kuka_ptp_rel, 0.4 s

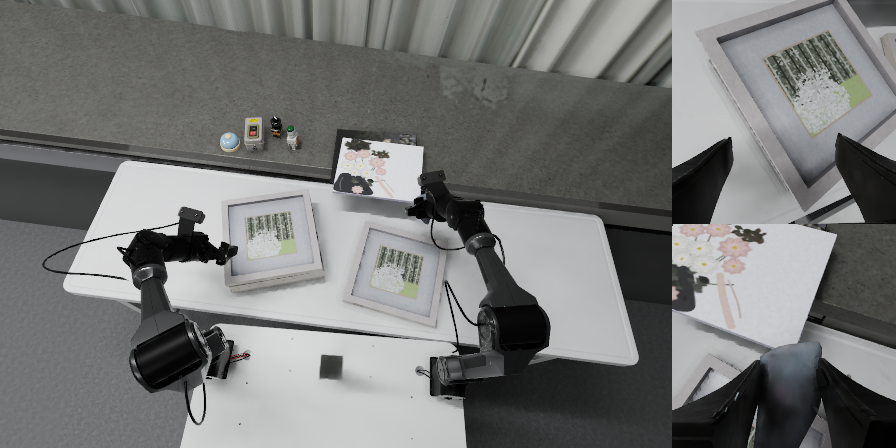R joints 11 90 -66 4 29 -11, 410 -216 175, 64 14 -76, 27 -96 5, 39. L joints 36 71 -41 -39 61 62, 245 310 154, 46 -34 -82, -29 -93 22, 85. Camera -110 6 1001, 46 1 -89, 7 -100 2

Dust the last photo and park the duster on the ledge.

R: PTP_REL {A1 -3.68, A2 9.02, A3 -12.97, A4 -0.79, A5 3.17, A6 1.99}
R: GRIP(0.0)
L: GRIP(85.2)
